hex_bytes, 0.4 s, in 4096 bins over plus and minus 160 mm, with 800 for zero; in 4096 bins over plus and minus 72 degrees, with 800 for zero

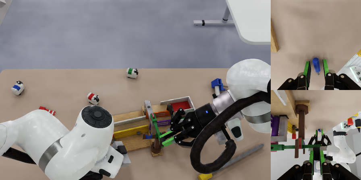R 91 696 362, -83 52 -22, 25 -1 -97, 16. L -162 817 273, -23 97 -11, 46 1 -89, 32. Camera 836, 0 79 62, 100 0 0

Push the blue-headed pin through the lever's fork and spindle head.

800800800800800800FF97FD8058098018057F5FF0
